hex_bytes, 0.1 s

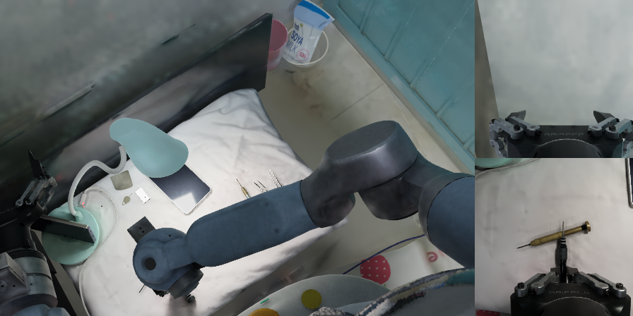R -122 1202 128, -4 100 -2, 77 4 64, 11. L -355 823 257, -40 29 87, 91 2 41, 104. Camera 1284, 0 95 31, 100 0 0

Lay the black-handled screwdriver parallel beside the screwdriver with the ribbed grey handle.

7FF8077CA800800800FFF800800800800800800000
